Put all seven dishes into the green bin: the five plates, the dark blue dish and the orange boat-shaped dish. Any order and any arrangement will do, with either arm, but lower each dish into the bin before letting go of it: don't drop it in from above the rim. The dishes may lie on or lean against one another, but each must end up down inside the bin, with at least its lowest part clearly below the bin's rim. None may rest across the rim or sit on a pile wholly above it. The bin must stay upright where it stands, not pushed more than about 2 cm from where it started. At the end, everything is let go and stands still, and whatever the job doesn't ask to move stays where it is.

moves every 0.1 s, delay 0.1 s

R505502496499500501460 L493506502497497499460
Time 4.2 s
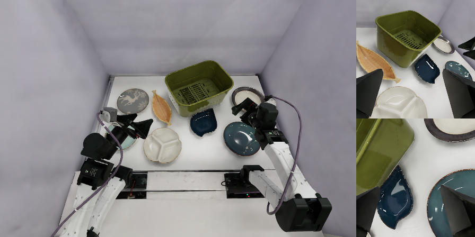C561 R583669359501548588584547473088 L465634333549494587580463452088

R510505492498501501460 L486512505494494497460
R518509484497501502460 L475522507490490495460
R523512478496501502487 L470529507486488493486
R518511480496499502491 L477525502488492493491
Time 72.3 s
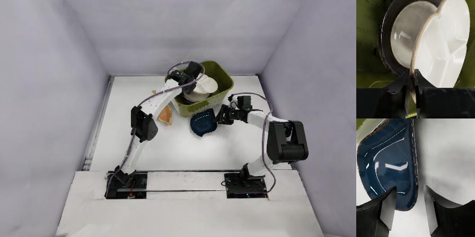C561 R559704365446572543582557507040 L518673401501577564558448562006

R496514496499502498493 L497532504499495501495
R496514495499502498500 L496525503499496501495
R496514495499502498495 L497511503502497499495
R497514495498502498495 L499504506504497498495
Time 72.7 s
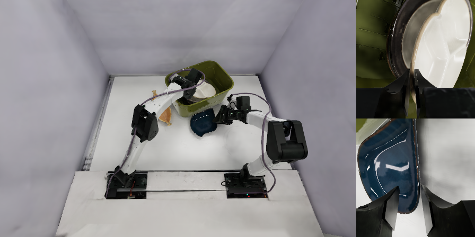C561 R558705365446572543582557507031 L518684401498578562558450565006

R498514495498502498500 L497506503502497499495
R498514495498502498500 L495503500
R498513495499502498500 L494505498
R498513495499502497500 L493507496
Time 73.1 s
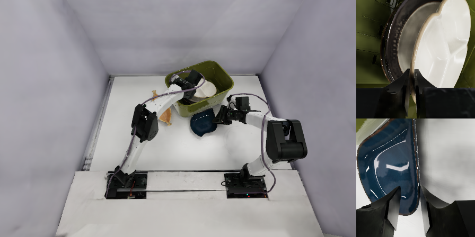C561 R557706365446572544582557506030 L519685403499577564556447564006

R497513494499502497500 L492506495
R496513495498502497500 L491504495498499503495
R497513494498502498500 L491504494498499503495
R498512495 L491503494498499503495
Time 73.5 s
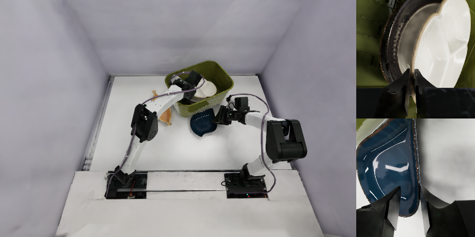C561 R557706365447573544582557506030 L519686403500576565555446564006

R498511495 L491503494498499503495
R499511494 L491503494498499503495
R499511494 L492503495498499503495
R499510495 L493503495498500503495
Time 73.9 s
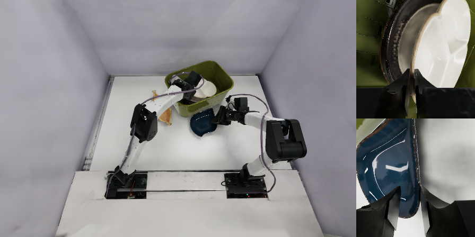C561 R556708364447573543582557505030 L519686402499576565555446564006

R500506498 L495502497498500503495
R501502501 L495502496498500503495
L496502497498500502495
L497502497
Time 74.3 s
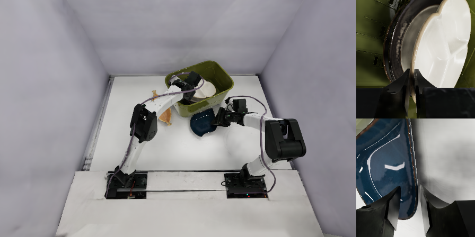C561 R556709364449574544583556504030 L518686402498576564555447565006

L498502498
L500502498
hold
hold
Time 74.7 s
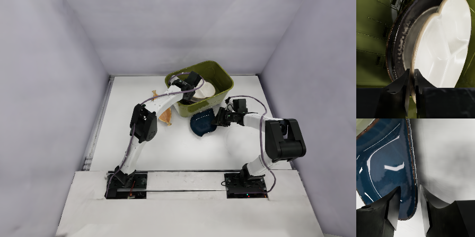C561 R556709364449574544583555504029 L517686402497577564555448565006

hold
hold
R500499499500499500470 L501500500500501500522
R500499499500499500470 L501500500500501500522
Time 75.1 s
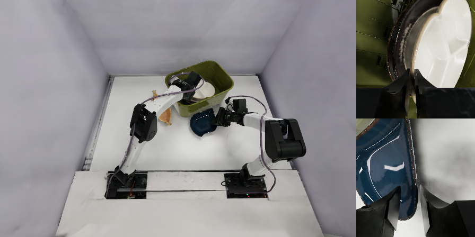C561 R556709364449574544583555504012 L517687401497577564555448565016

R500498499500499500482 L501499500500501500519
R500498499500499500494 L501498501
R503493492500499500494 L500492499
R506488486500499500494 L498486498
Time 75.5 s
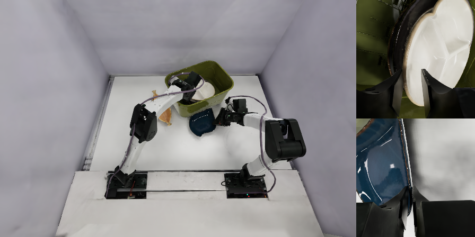C561 R556709363449574543583556504006 L517687401497577563556449565027

R511472476 L494472495502502499500
R514457468501498501494 L490459494504504499500
R516439469504497505495 L480448491505506499515
R513428471506496510495 L471444489506507500515
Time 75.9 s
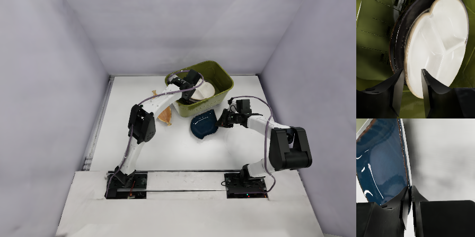C561 R561701357451575544584554503005 L515676399499575566557446562031

R504428479506494513495 L464461488503507502511
R495429486506492515495 L461485490500507504500
R490430494507492515495 L465504492497507505500
R489443496507492514495 L477518495495506505500
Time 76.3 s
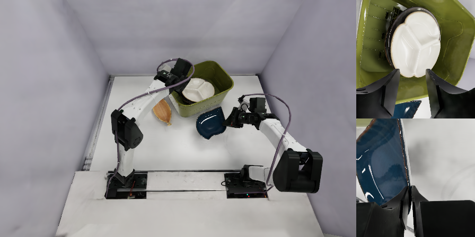C561 R565683352446570547580559505005 L503657395502569572559441554041

R489442500508493513495 L477520494496506504500
R488438504508494513495 L474519493497507503500
R488431509509494513495 L467519491497507503500
R489437509509494512495 L473514496499506502500
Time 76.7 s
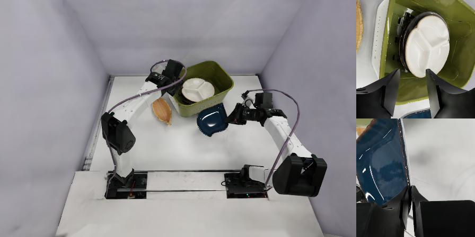C561 R564672353442565548577563509005 L493658392503570572563443553041

R486444515507495512495 L475518497499506502500
R484451521503496511495 L477528496499506502500
R482451529502496510495 L472537494497507503500
R483454525503497510495 L477533497497505502500
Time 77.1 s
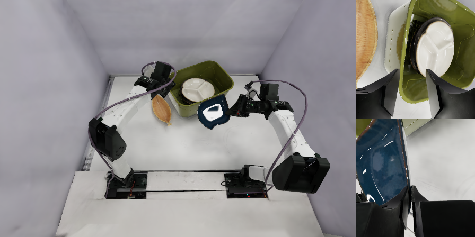C561 R564664359440563549576565509005 L485660389503569572566444551041

R480459527503497508495 L479529499499506501500
R478465530501497507495 L480531498500506501500
R477467540500498505495 L475538494499507502500
R482472535501499504495 L479534497499506501500
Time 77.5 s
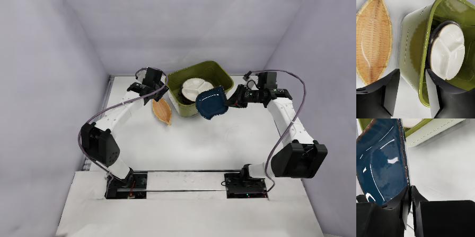C561 R559658369437562547574567510005 L477665387504569572568445549041

R484476534500501503495 L480533498499506501500
R484478534500501502495 L481534498500506501500
R481476542500501501495 L477540495499506501500
R483478536 L481535496499506501500
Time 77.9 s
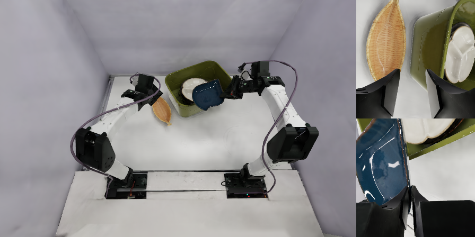C561 R555657380439565545575565507005 L469672385504568573570446546041

R484482534501502501495 L481534496500506501500
R484483534500502501495 L482535496501507500500
R481481541501502501495 L477541493501507501500
R483481534502502502495 L482535495500506500500
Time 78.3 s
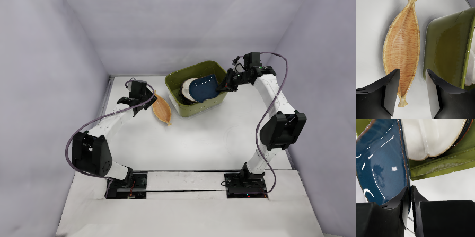C561 R551658394442569544578563504005 L460680382504567574572447544041

R484484529501502502495 L488534497501507500500
R485484525501503502495 L493531499502508500500
R484480528503502502495 L494534498502508500500
R483481525504502503495 L493533497501507500500
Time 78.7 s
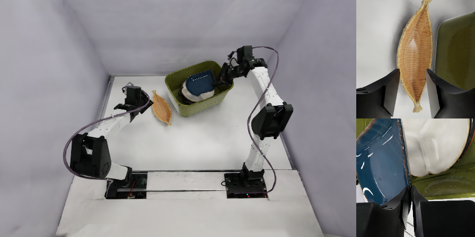C561 R548660403445571543579561501005 L456686381506566575575447540041

R487482514503501503495 L497525499501506500500
R490481510503501504495 L502524501500505499500
R491478509504501504495 L506524502499504499500
R490476511505501504495 L507529500498503499500
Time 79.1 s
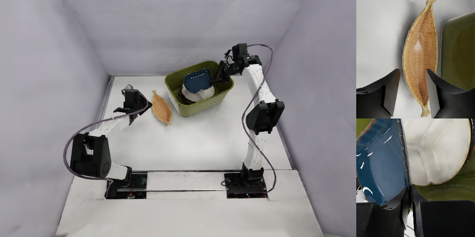C561 R547661407446573543580560499005 L456686382508562578576445536041

R489477510505501504495 L508533498496503499500
R489479509505501504495 L509537497495503499500
R489480507504500504495 L509538497494503499500
R489479508505500504495 L509538497494503499500
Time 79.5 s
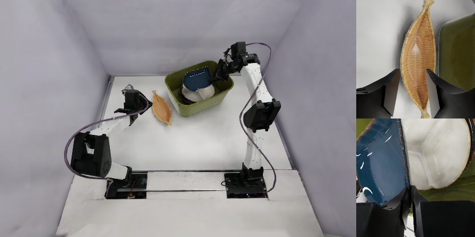C561 R546662409448573543581559497005 L456688384508561579576445535041

R490478508505500505495 L509537496494503499500
R491478505505500505495 L508534495494502499500
R492477503505500505495 L507532494494502499500
R492476502506500505495 L506530494494502499500
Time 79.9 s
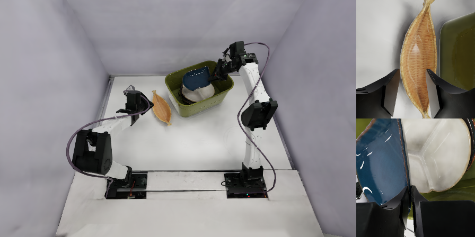C561 R545663410448574543581559496005 L457689384509561579576445534041

R492475503506500505495 L504531494494502500500
R492475503507499505495 L504531493493502500500
R492475503507499505495 L504532493493502500500
R492476503507499504495 L504528493493502500500
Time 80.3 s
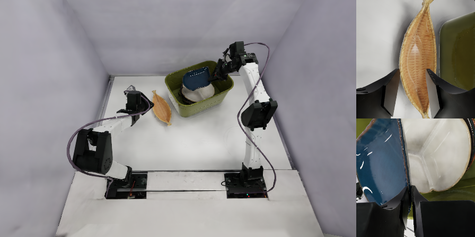C561 R545663410448574543580559495005 L457693384509563578576446535041

R493476503507499504495 L503517495496501499500
R494478502506499504495 L503503499
R496484501504498503495 L502497501
R498490499502499502495 L502498501
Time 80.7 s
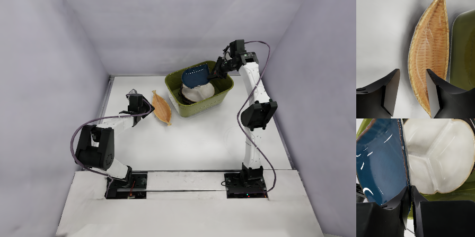C561 R543657411446570547579562499005 L458697382509565575576447537041

R499493498 L501498500
R500503497
R501505497
R501505497
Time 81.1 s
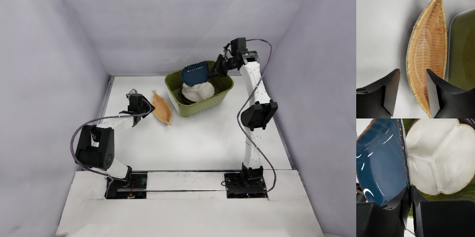C561 R543656412445568548578563501005 L458697382510565575576446537041

R502505497
R501504497
R501501498
R501499498
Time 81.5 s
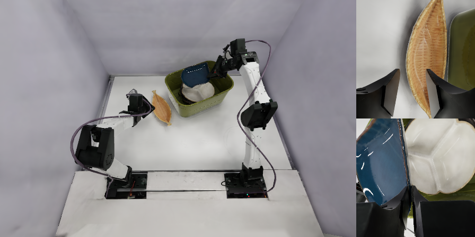C561 R543658411445569546578562499005 L458697382510565575576446537041

R501497499
R501498499
R501498500
hold
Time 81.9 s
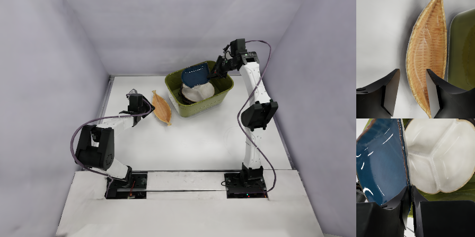C561 R543657411445570546578562499005 L458697382510565575576446537041

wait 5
R503506503500500499495 L501505501
R505513505499499498495 L502509502
R509525510497499496495 L503514503
R512538514496499494495 L504518504
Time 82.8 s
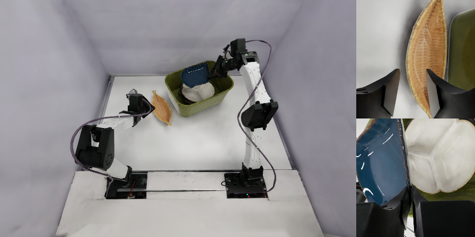C561 R543657410445570546578562500005 L458697383510565576576446536041

R513551517494498493495 L505522504
R516566519492499492495 L505522504
R516560516492500492495 L504517504
R515556512494500493495 L504514505
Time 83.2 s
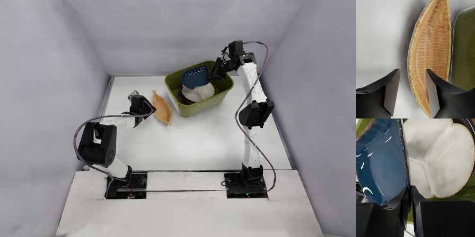C561 R545668414447573542581559499005 L460702383511566575576446536041

R512549509496500494495 L504513505
R510544508497500495495 L504513504
R509534508500501496495 L504514504
R508521510503501497495 L503513504
